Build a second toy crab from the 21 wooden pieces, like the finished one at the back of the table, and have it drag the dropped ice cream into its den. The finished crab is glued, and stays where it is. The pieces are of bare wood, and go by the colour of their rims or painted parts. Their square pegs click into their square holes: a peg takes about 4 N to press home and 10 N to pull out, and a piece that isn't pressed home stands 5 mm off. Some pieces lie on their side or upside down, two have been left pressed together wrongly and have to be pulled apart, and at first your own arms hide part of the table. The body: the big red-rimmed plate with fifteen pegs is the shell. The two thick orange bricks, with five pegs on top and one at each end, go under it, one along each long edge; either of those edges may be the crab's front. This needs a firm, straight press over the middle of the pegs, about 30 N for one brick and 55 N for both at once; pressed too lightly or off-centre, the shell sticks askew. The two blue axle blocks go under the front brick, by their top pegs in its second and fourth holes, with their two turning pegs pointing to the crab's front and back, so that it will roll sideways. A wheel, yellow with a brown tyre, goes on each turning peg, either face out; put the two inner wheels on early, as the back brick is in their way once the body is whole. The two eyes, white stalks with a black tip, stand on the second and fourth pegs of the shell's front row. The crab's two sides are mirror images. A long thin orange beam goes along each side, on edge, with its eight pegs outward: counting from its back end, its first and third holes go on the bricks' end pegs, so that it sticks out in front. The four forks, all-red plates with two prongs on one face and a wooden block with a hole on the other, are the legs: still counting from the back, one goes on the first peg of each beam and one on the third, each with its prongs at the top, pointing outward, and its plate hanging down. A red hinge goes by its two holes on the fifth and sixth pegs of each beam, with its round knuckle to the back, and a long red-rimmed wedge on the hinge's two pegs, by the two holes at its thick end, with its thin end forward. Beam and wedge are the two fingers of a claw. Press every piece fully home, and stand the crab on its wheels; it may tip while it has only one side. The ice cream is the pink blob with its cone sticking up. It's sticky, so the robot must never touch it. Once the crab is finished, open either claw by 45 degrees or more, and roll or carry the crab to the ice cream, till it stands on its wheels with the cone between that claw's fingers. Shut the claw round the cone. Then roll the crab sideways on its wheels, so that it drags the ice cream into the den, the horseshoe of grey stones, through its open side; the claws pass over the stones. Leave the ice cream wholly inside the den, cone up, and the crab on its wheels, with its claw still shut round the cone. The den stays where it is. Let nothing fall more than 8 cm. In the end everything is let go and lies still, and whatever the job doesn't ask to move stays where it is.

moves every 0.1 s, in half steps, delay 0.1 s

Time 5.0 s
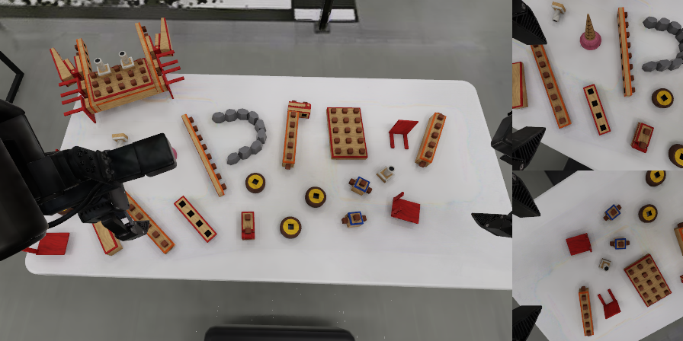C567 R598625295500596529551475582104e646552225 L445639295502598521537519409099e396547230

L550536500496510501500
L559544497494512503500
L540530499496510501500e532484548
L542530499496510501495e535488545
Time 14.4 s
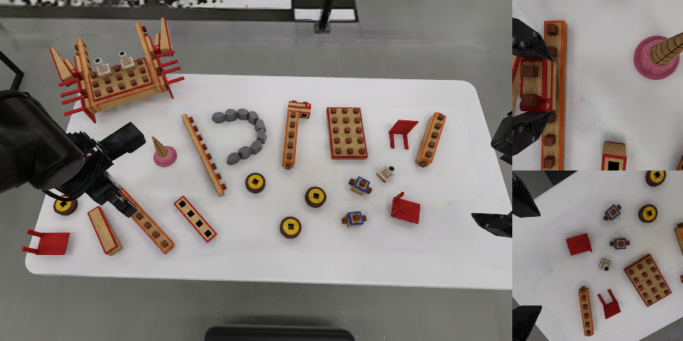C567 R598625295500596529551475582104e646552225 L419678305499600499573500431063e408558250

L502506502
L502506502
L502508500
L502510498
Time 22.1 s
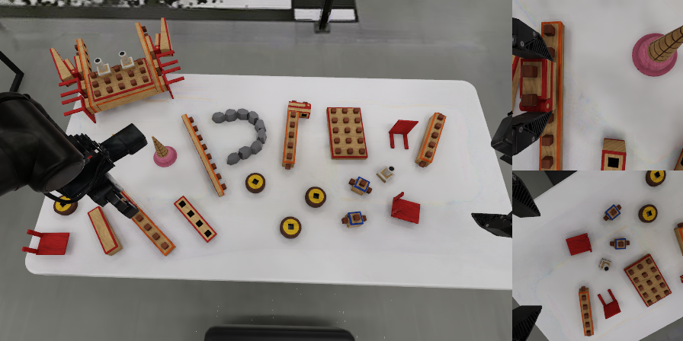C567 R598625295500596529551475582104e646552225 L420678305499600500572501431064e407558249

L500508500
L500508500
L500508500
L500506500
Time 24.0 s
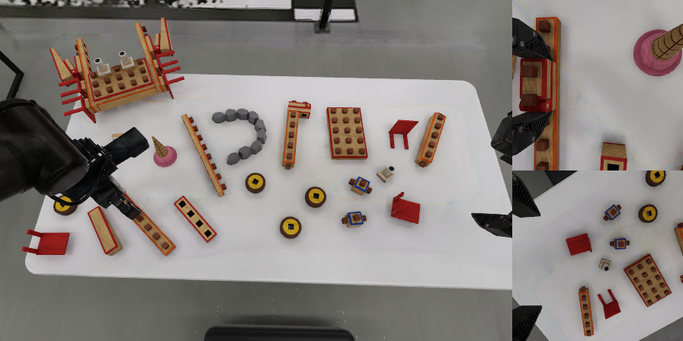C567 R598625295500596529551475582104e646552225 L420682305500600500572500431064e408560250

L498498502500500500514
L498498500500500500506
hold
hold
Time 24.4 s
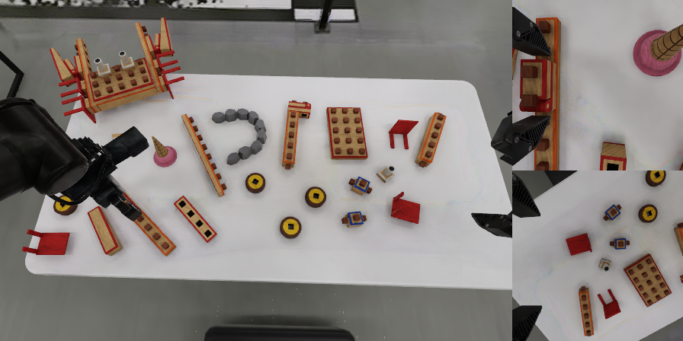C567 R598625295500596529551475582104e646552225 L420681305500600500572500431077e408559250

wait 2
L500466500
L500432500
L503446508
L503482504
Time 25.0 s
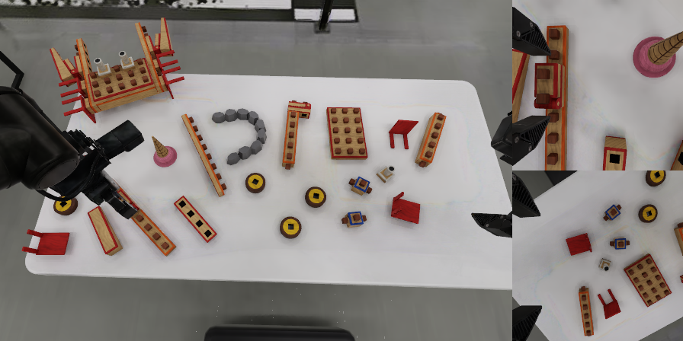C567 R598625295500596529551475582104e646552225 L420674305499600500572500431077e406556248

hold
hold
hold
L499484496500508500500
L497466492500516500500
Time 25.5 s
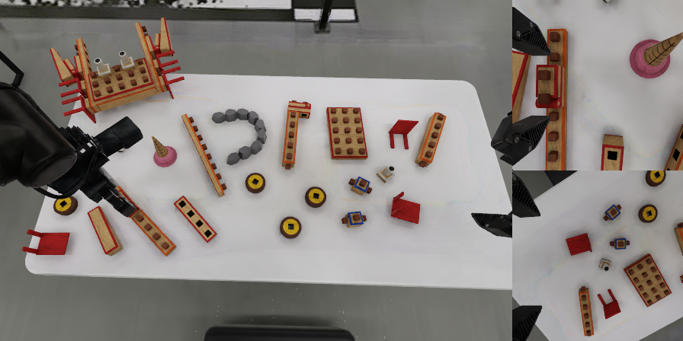C567 R598625295500596529551475582104e646552225 L420672305500600500571500430077e406555247

L497472490500528500500
L498490486500536500500
L497502479500538500500
L497502479500540500500
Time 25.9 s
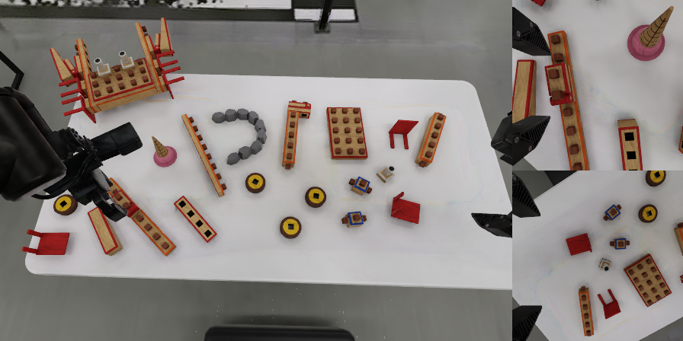C567 R598625295500596529551475582104e646552225 L419668303499600500555501416077e403552243

L497500479498540498492
L497500479498540498492
L493500479500538500489
L495500479500538500493
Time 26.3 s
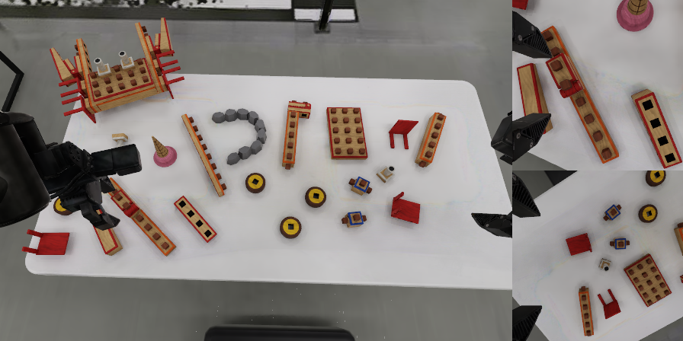C567 R598625295500596529551475582104e646552225 L417669299499600500528500404071e399551237

L496500481500538500495
L496500481500540500500
L495498479500540498493
L492498481498538498494
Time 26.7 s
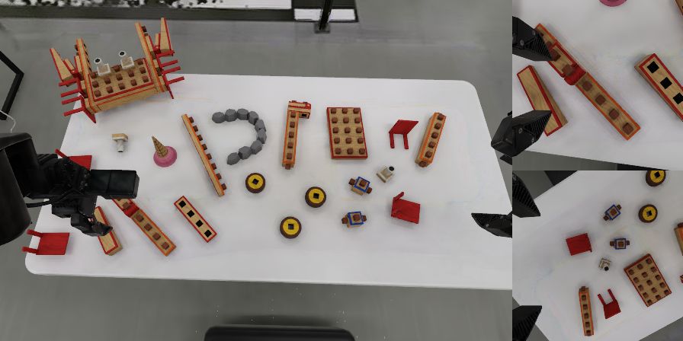C567 R598625295500596529551475582104e646552225 L416669296499600501499501400064e397551232

L492498481498538500495
L492498485500538500500
L492502483500538500495
L490504485500538500500
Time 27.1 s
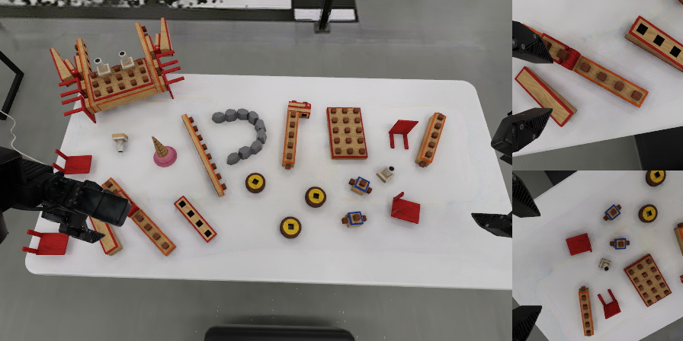C567 R598625295500596529551475582104e646552225 L415669292500600500470500405059e395552228

L490506483500538500500
L490506483500538500500
L490510483500538500500
L490514485502538500500
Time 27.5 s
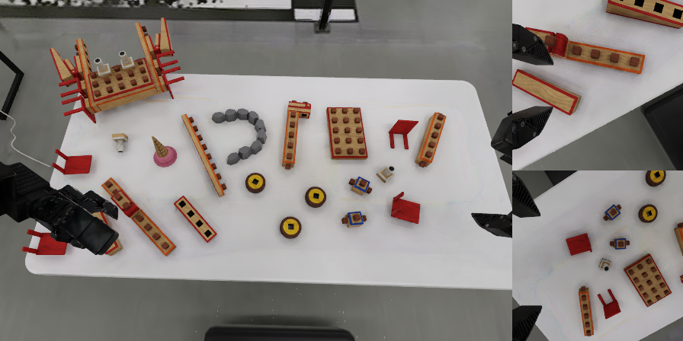C567 R598625295500596529551475582104e646552225 L414670288500600500444500417055e394552226

L490516485500536502500
L492516487500530502500
L493514489500524500500
L495510489498512500500
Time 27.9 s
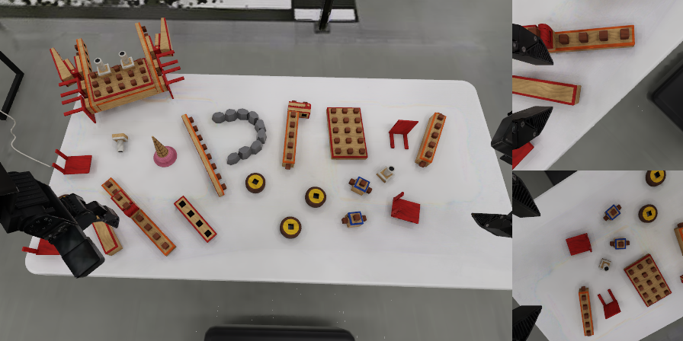C567 R598625295500596529551475582104e646552225 L413673286500600501426501433055e395551228

L495508495498508502500
L497512496500510502500
L499514496500512500500
L499514494500510500500
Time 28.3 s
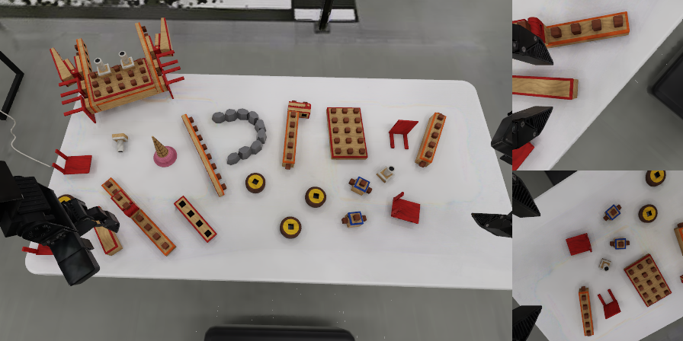C567 R598625295500596529551475582104e646552225 L412675284500600501421500439055e395551229

L496508498500506500500
hold
hold
hold
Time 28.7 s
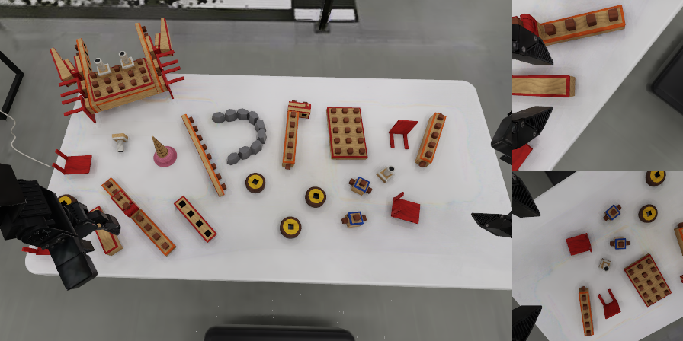C567 R598625295500596529551475582104e646552225 L412676284500600501419501442055e396551230

hold
L500516502
L500528502498500502500
L498530498
L498524500
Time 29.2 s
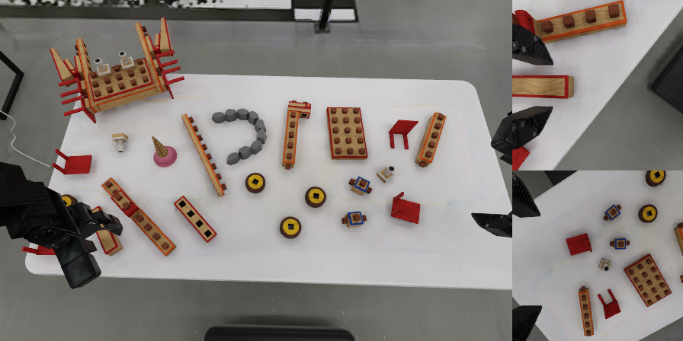C567 R598625295500596529551475582104e646552225 L412680284499600500418500442055e397551233

L498518498
L498514500
L500514500
L500514500
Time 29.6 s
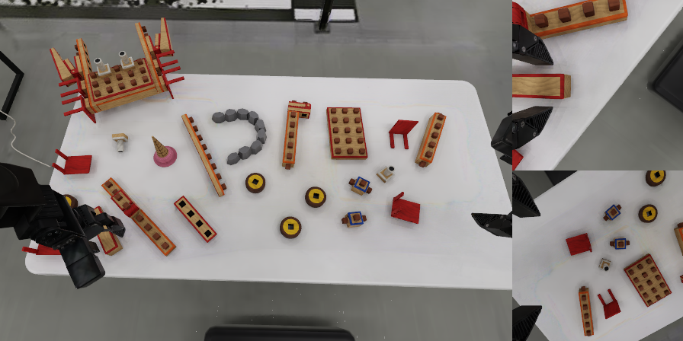C567 R598625295500596529551475582104e646552225 L412683284499600500418499442055e399552236

L500514500
L500512500
L500506500500500500460
L500502500500500500460
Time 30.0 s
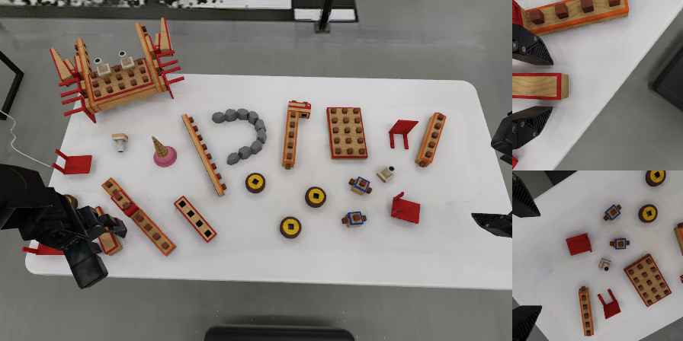C567 R598625295500596529551475582104e646552225 L412686284499600500418499442051e399553238

L500500502500500500460
L496502498498500500470
L496500498498500500470
L496500498500500500470
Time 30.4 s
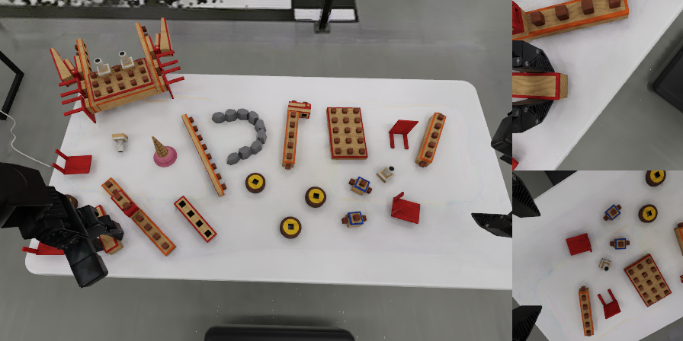C567 R598625295500596529551475582104e646552225 L412686284500600500418500442031e400553238

hold
hold
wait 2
R484520500497494494495 L503472504
R468538500492488487495 L505444511500498500490
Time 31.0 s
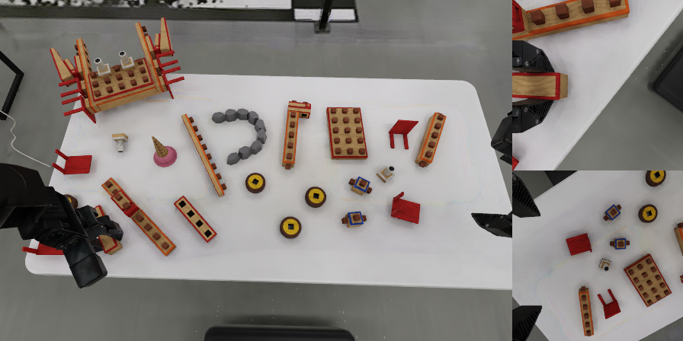C567 R598625295501596529550474582104e645552227 L411685284499600499418499442031e399553238

R456552495486484484487 L517432538502492498490
R458552495488484482489 L522436551504490499490
R460552497488484482492 L521438557504490500490
R472534498491490489500 L519454543504494499490
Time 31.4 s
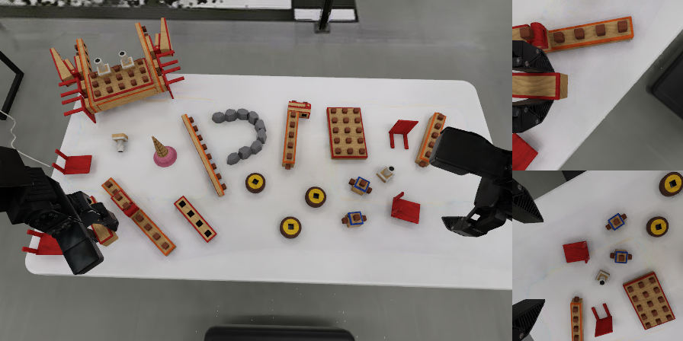C567 R590635295509597523538475589092e637552240 L413674288499600498422498438031e399549236

R474536497491490489491 L520466553504492499490
R468542500490488485492e440488561 L524474564502486500490
R458552497486484482493e425490569 L527472578504484500490
R476534501492490487500 L520482551502490500490
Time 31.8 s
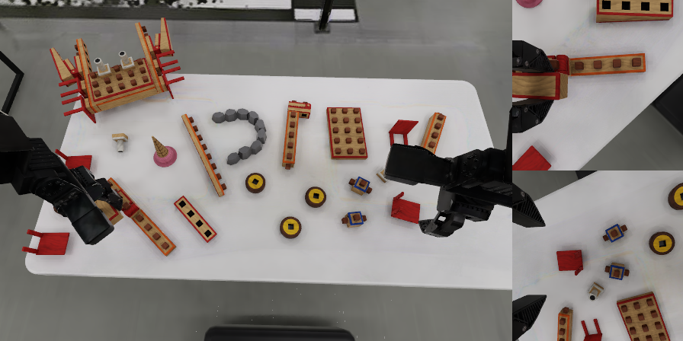C567 R583643295516597518528478593084e627551252 L417667299499600500428499431031e402546240

R472538498492490487491 L509502527
R464548498490486483491e417498554 L508518517500498500490
R454556496488482482493e402494556 L508524515500496498490
R464552501488484480489 L507512511
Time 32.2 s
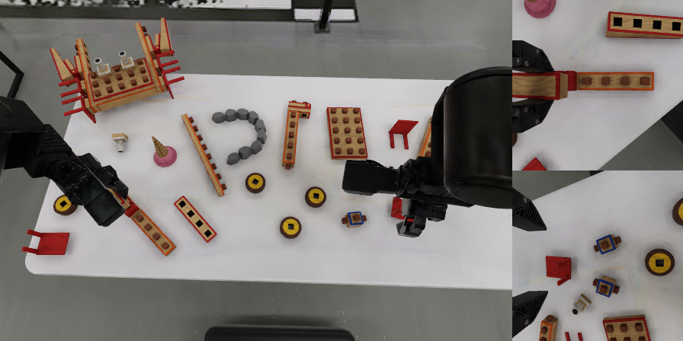C567 R575652295525596513517482597076e612551262 L419668304499600500430499428031e405547245

R461554503489484478491 L505502507
R458554499488484480493 L505498507
R460552497488484482489e386502526 L505498507
R466546500490486483491e391498517 L505498507
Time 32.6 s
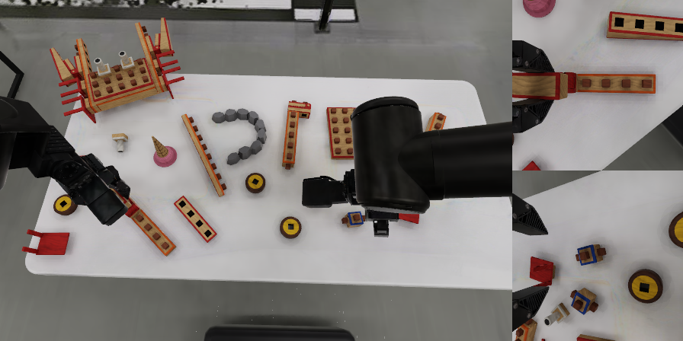C567 R566662295536593508504490599066e592554270 L419670304499600499431499428031e406548247

R477536505494488483493 L505496507
R479530505496490487500 L503498504
R486522500495494491500 L504498502
R490518501497494494495
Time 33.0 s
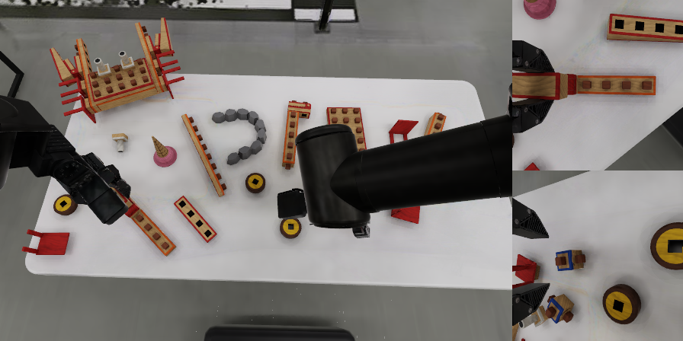C567 R560669295544590507495495600059e575555272 L419670305500600500431500428031e406548247

R492516503497496494495
R490516499497496496500
R488516497496496498500
R486514496496496498500
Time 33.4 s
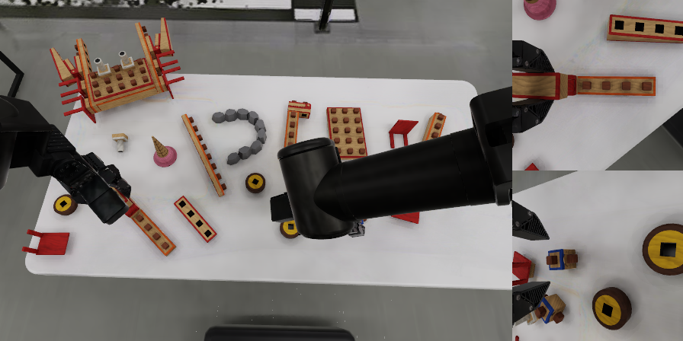C567 R559672296547588507491497600055e571560272 L420669305500600500431500428031e406548247

R487514494496498498500
R487514494496498498500
R490512497
R495508495
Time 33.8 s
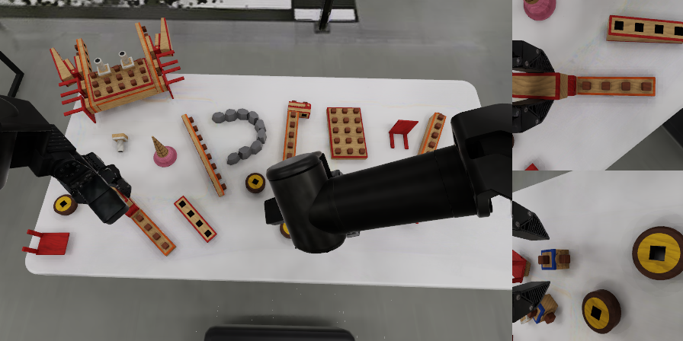C567 R556674296549587506489499599055e571566272 L420669305500600500431500428031e406548247

hold
hold
hold
L500504498502500502490
L500510496503500504490
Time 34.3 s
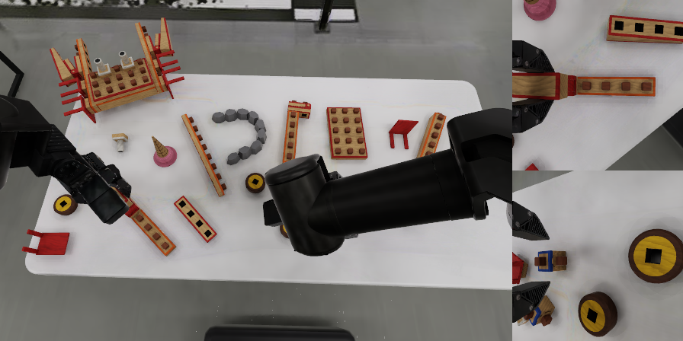C567 R556675295549587506489500599055e571567271 L420669305499600501431500428031e406548247

L501512492
L499510492
L496508498
L496510498
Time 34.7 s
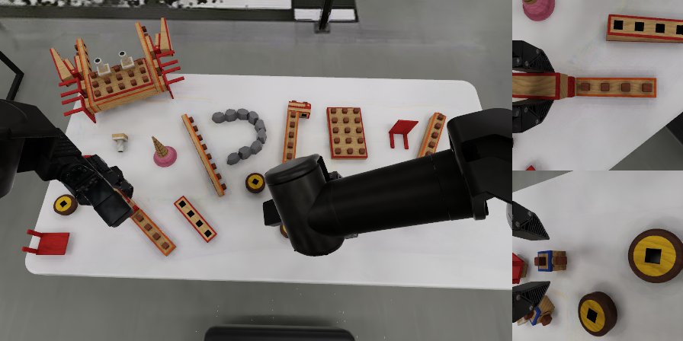C567 R556675295549587506489500599055e571567271 L420671305498600502431500428031e406548246

L496510498
L498510500
L500508500
L500504498
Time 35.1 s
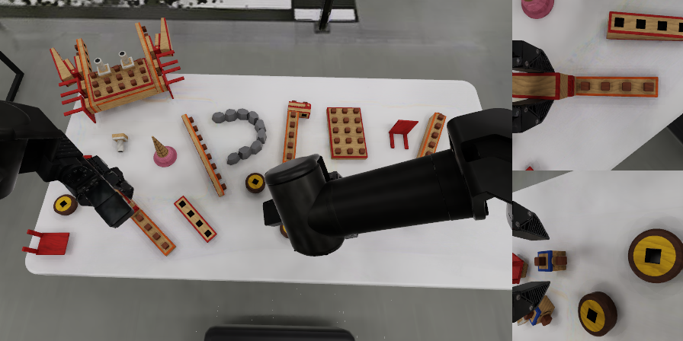C567 R556675295549587506489500599055e571567271 L420672305498600502431500428031e406548247

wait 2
L498506498
L499510496
L497514492498500500490
L497518490496500501490
